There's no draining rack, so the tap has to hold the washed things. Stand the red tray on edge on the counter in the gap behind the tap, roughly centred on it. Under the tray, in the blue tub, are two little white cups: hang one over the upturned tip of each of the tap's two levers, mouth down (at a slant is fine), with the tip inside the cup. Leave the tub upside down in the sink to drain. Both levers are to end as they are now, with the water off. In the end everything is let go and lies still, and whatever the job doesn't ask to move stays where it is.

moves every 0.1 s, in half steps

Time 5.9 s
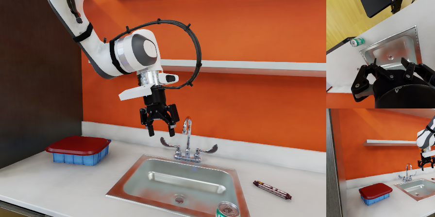C509 R501554385523597492424523561088e427441299

R473500517493490491467
R445500533484480482467
R401500558472464468470
R367500576464454458480
R352498586462446451490
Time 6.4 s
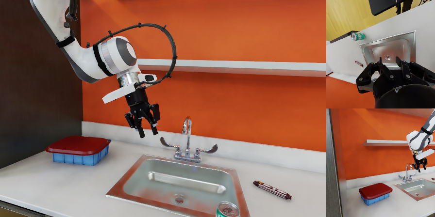C509 R486554394539591486418542540055e424441302

R349496592464444447500
R358494598471440446500
R363492602477438447500
R365494605486432446500
R363494606491428446500
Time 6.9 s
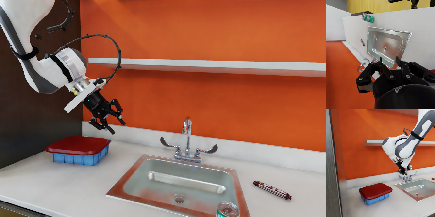C509 R456554411571570498430571496054e420443312

R361502595500424450500
R355508584505420454500
R354522557512416462500
R354534531515414470500
R351554497518410479500
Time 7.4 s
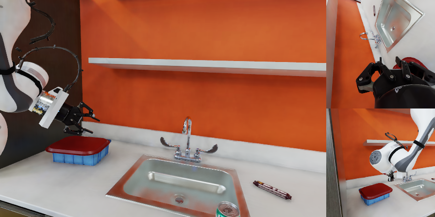C509 R427558424577548543462587470054e415444318

R350566475520406489500
R349576457519404495500
R347578445520404500500
R349576442519406502500
R346576443517406501500
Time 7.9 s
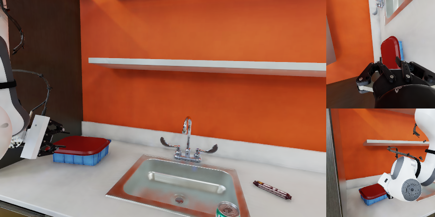C509 R398573418537537585488593465054e412445318

R372564454514424502500
R396552464514440502500
R434532480509464504500
R462516492507480503500
R480502500505492504500
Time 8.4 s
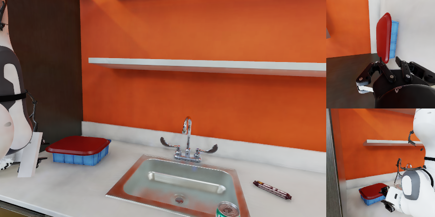C509 R383581412509533594499594467054e411448325

R488494502506496502500
R492492503
R492492503
R495494502
hold
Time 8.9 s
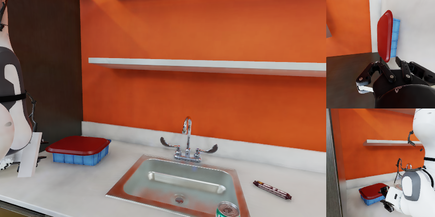C509 R382580413507531595498595469054e410448326

hold
hold
hold
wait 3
R499514528
R498528556
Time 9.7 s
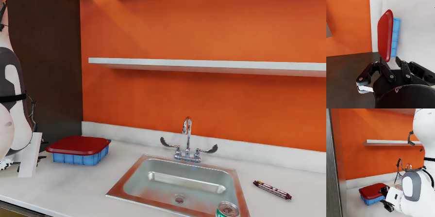C509 R382580413506530595498595470054e410449327

R498540582
R499550598
R503550599
R505548594494502498500
R508536567495502496500
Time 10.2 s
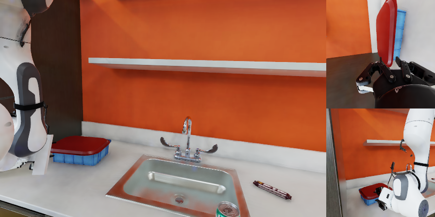C509 R381586427505529595496596471054e412455338

R507524544495502496500
R505516524496500494500
R503508514496500494500
R503502512496500494500
R506500511496500494500
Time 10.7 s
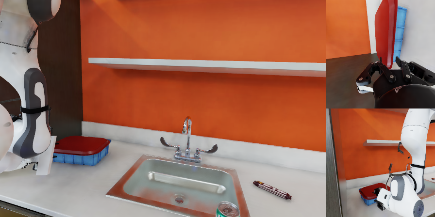C509 R382588430506530595496596471054e413457342

R504502511495500496500
R504504506
R499504502
R496504498
R496502498
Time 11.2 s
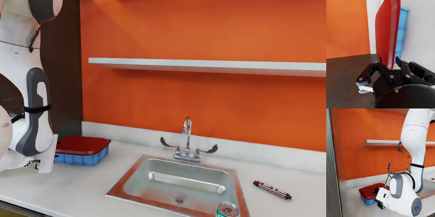C509 R382588431507531595498595469054e414457342

hold
hold
hold
hold
R500500500500500500460
R500500500500500500460
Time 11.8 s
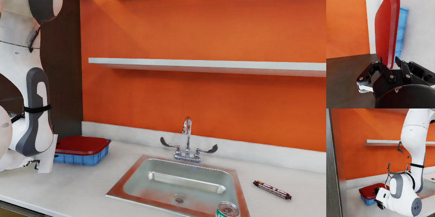C509 R382588431506532595498595468047e414457342

R500500500500500500460
R500500500500500500460
R500500500500500500468
R500500500500500500476
R502502496500500500477
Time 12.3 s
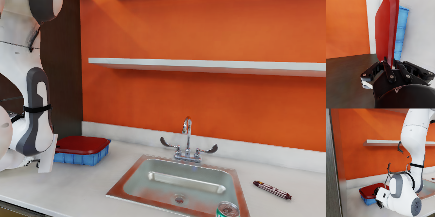C509 R382588432506531595498595469023e414457341

R502502496500500500477
R502502496
R502502496
R502502496
R502502496
R501472498
R502440501
R503406508
R505378513
R508364521501502498479
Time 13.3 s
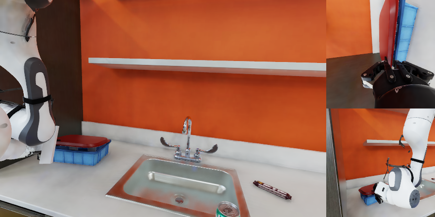C509 R382579434505531595498595469017e414452334

R510360526501504498481
R511366531501504498484
R510366537501504498485
R514356534503502499486
R518346529502502501488
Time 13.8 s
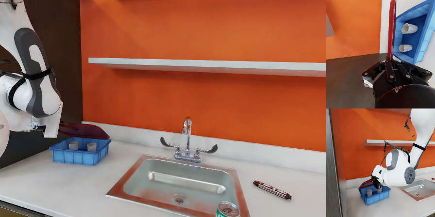C509 R383557440505532595498595468010e414445318

R519354521502502501488
R520366513503504499491
R513404506504504500492
R506438501504504500492
R502464501502504501492
